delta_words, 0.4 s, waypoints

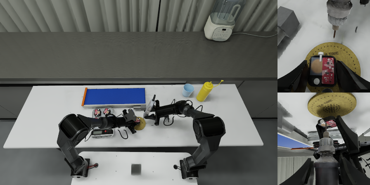R 44 819 406, -85 53 7, -9 -2 -100, 33. L -19 896 399, 60 71 37, 43 11 -90, 37. Camera 933, 0 82 57, 100 0 0

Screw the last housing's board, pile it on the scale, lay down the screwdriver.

R left 5 down 3 near 4 tipnear 1 ccw 2 close 25 L right 11 down 7 near 6 tipnear 2 ccw 1 tipright 4 close 11
